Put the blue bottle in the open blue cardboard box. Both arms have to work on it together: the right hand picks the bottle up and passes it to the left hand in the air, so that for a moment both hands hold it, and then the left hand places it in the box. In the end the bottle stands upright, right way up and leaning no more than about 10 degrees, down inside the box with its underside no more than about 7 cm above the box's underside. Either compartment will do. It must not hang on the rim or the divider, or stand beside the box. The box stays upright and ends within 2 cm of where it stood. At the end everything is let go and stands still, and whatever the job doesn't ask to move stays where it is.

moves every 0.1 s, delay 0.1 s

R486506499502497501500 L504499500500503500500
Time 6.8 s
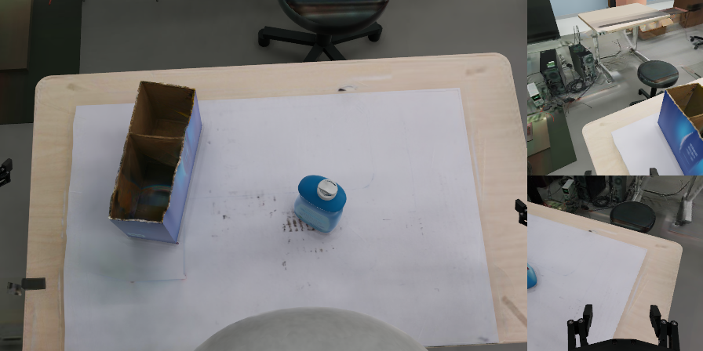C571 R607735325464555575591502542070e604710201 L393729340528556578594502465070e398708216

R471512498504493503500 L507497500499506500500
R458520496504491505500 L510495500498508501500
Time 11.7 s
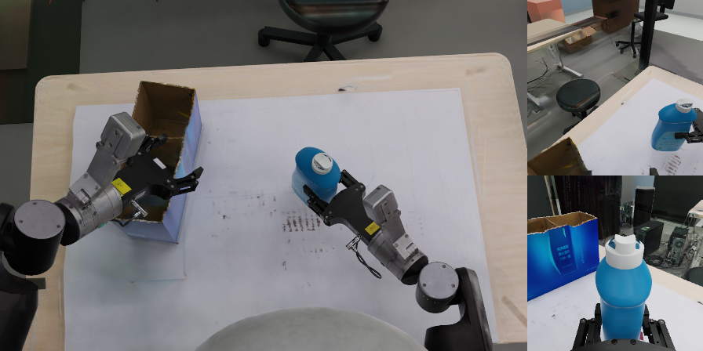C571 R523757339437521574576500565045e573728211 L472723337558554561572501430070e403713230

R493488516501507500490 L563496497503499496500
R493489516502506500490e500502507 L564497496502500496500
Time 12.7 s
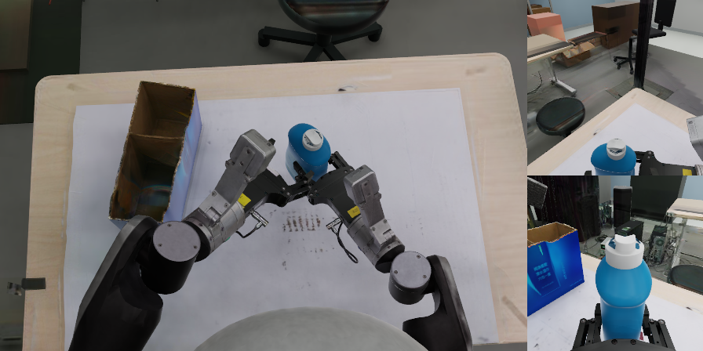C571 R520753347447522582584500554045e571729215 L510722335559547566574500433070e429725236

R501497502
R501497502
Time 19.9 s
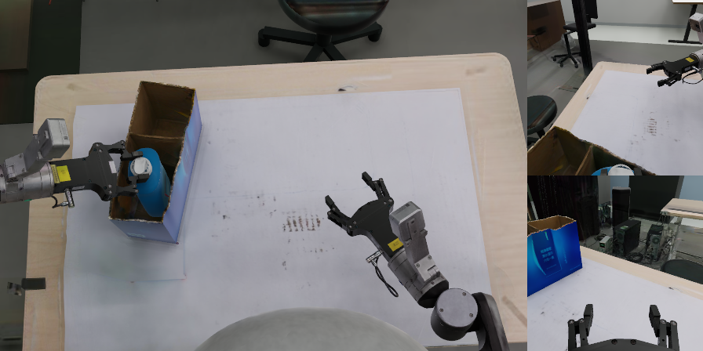C571 R535752333447521582584500554069e581722201 L452739338584547528531501405032e389694242

L502511500e499498503
L501511500
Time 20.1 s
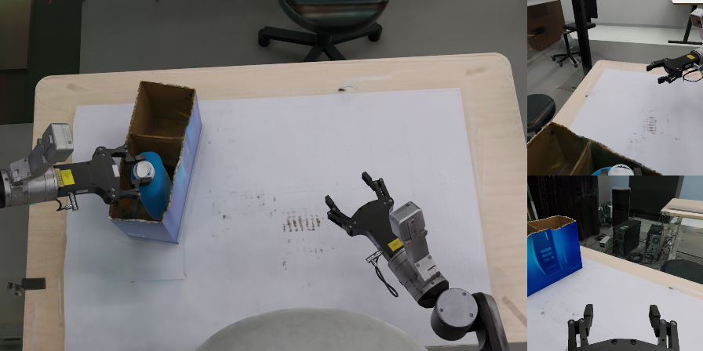C571 R535752333447521582584500554069e581722201 L452742338584547528531500405032e389694242

L501506500
L502501500
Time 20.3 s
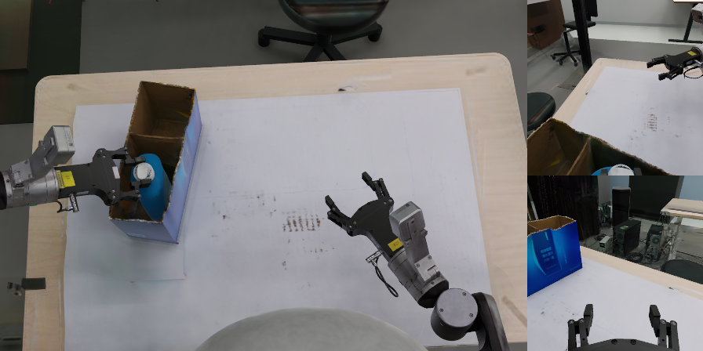C571 R535752333447521582584500554069e581722201 L452743338584547528532500405032e390694243

L502500500
L502500500
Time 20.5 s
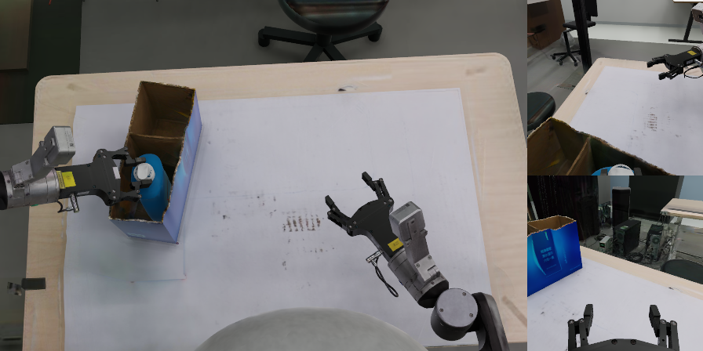C571 R535752333447521582584500554069e581722201 L452744338584547528531500405032e390694243

L502500500
L502500500
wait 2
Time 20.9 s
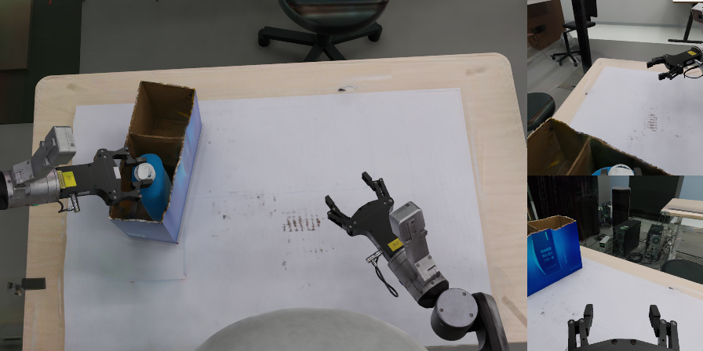C571 R535752333447521582584500554069e581722201 L452744338584547528531500405032e390694243

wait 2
L500500499500500500528
L500500499500500500528
L500500499500500500525
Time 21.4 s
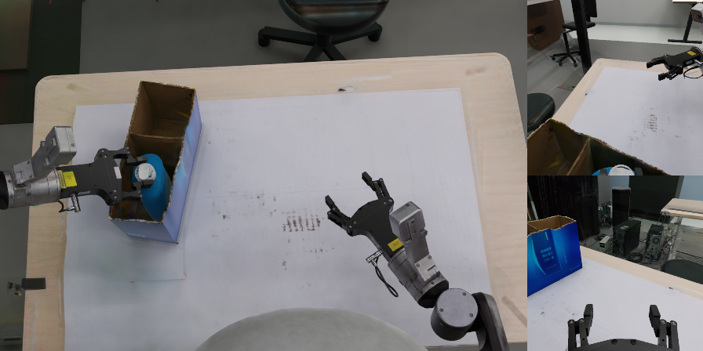C571 R535752333447521582584500554069e581722201 L452744338584547528531501405043e390694243

L500500500500500500508
L500501500
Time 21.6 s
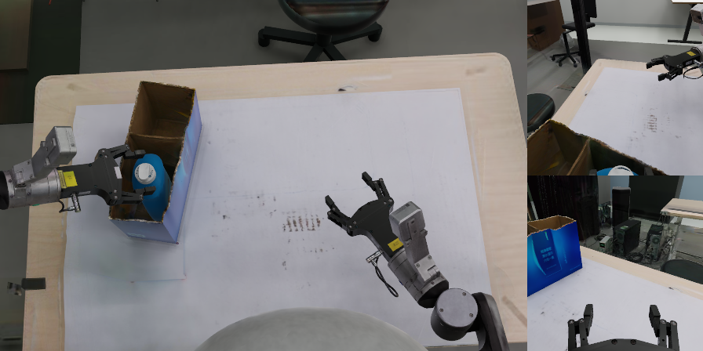C571 R535752333447521582584500554069e581722201 L452743338584547528531501405058e390694243

L499501500
hold
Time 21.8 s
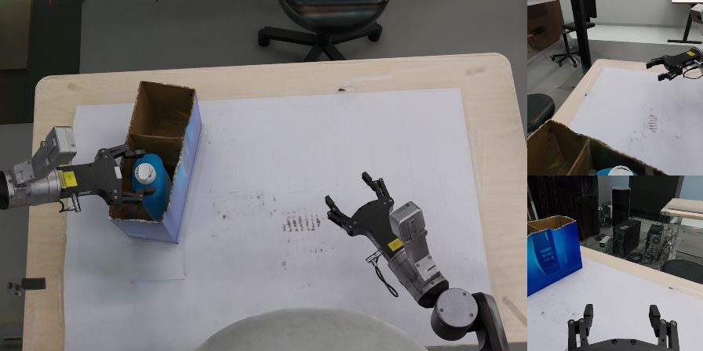C571 R535752333447521582584500554069e581722201 L452743338584547528531501405059e390694243

hold
L491493496
L482484493
L476473492
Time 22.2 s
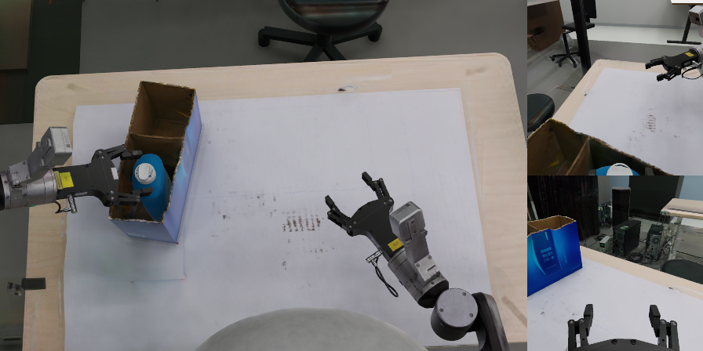C571 R535752333447521582584500554069e581722201 L450742337584547528531500405059e389693242

L475467492
L478470493
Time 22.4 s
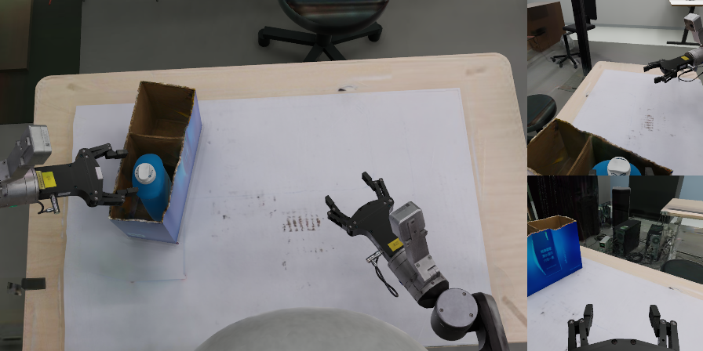C571 R535752333447521582584500554069e581722201 L445736335584546528531500405059e386690240

L483476495
L492488497e493486497
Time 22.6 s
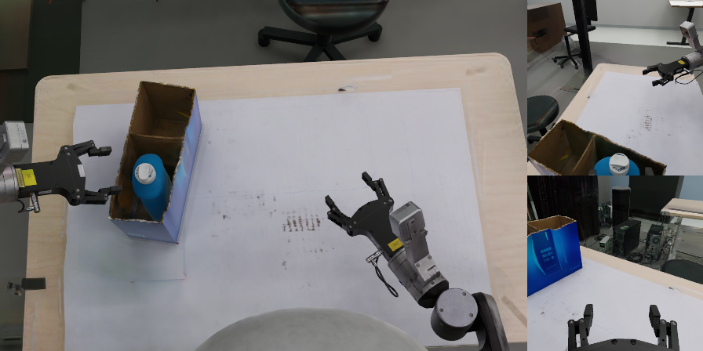C571 R535752333447521582584500554069e581722201 L441730334584547528531501405059e384686238

L498496499e496491500
hold
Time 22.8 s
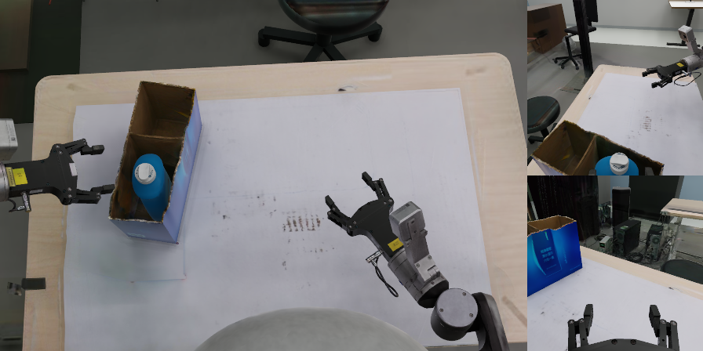C571 R535752333447521582584500554069e581722201 L440728334584547528531500405059e383684238

hold
hold
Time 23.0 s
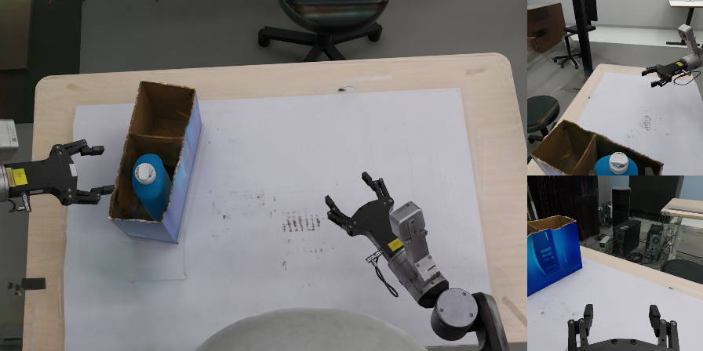C571 R535752333447521582584500554069e581722201 L440728333584547528531501405059e383683238

hold
hold
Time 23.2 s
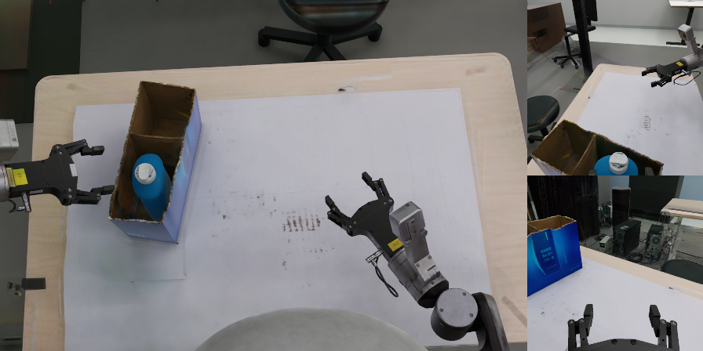C571 R535752333447521582584500554069e581722201 L440728333584547528531501405059e383683238

hold
hold
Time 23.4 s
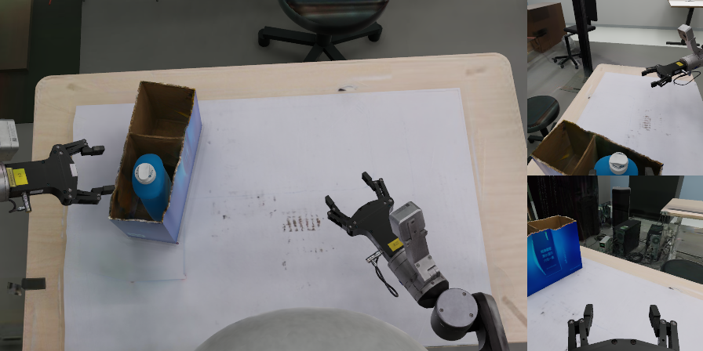C571 R535752333447521582584500554069e581722201 L440728333584547528531501405059e383683238

hold
hold
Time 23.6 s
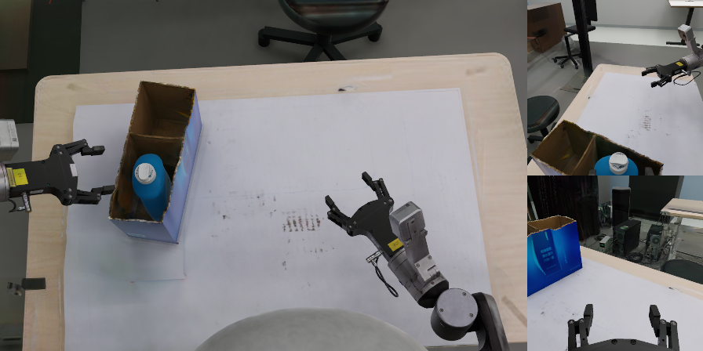C571 R535752333447521582584500554069e581722201 L440728333584547528531501405059e383683238

hold
hold
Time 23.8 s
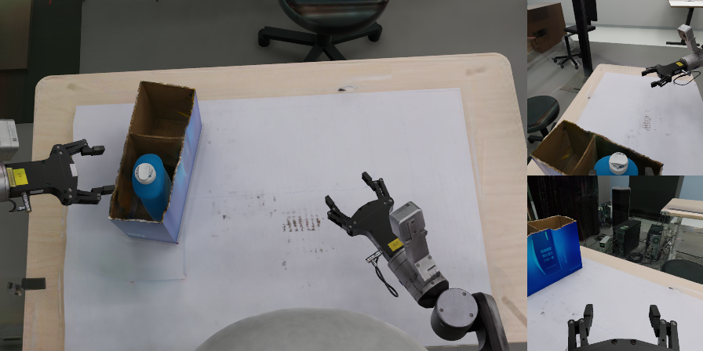C571 R535752333447521582584500554069e581722201 L440728333584547528531501405059e383683238

hold
hold
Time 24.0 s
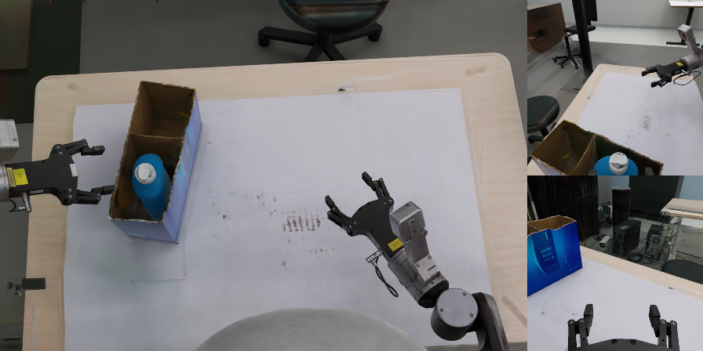C571 R535752333447521582584500554069e581722201 L440728333584547528531501405059e383683238

done
